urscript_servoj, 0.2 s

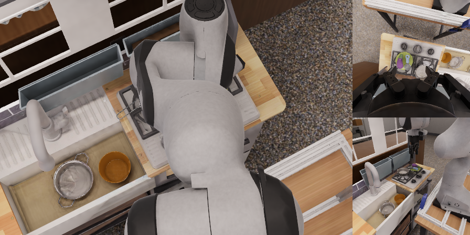R joints -42 -20 21 -160 9 139 95, 333 -140 162, -4 0 -100, -19 98 1, 85. Camera -61 124 1433, 26 -13 -96, -46 -89 0
servoj([-0.7263, -0.3478, 0.3632, -2.7852, 0.1622, 2.4194, 1.6578])
rq_move(0)

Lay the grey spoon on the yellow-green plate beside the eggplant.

servoj([-0.7238, -0.3537, 0.3625, -2.7925, 0.1657, 2.4240, 1.6561])
